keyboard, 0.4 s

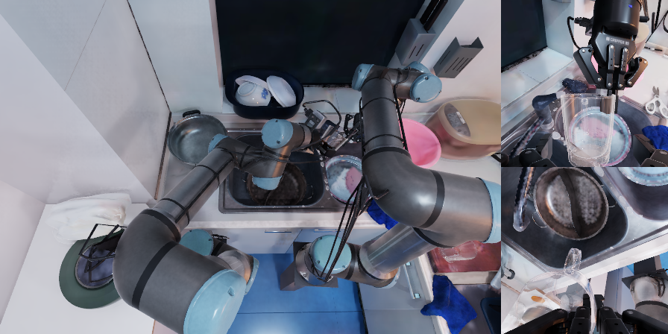R 350 773 533, -59 71 -38, 71 23 -66, 8. L 267 744 516, 64 67 38, 57 -8 -82, 88. Camera 1004, 1 87 48, 100 -1 0

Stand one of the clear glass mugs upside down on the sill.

R> x8 L> d18 f21 w14 k1 e1
